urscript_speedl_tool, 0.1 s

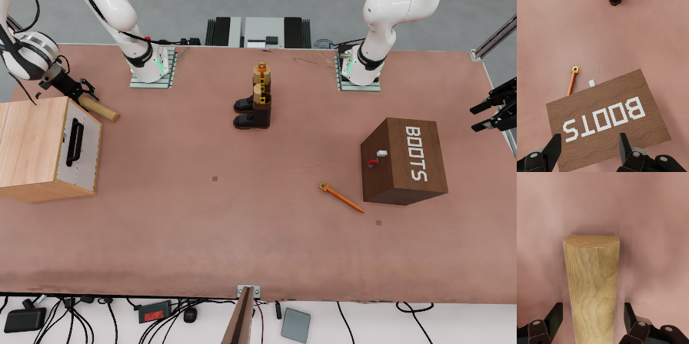R -796 924 656, 30 94 -16, 48 0 88, 70. L 575 522 326, -40 92 -3, 39 20 90, 65. Camera 936, 0 95 32, 100 0 0

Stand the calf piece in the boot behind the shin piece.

speedl(in_tool([0.007, -0.005, 0.014, -0.03, 0.01, -0.02]), a=5) # right
rq_move(63) # right
speedl(in_tool([0.000, 0.000, 0.000, 0.00, 0.00, 0.00]), a=5) # left
rq_move(68) # left
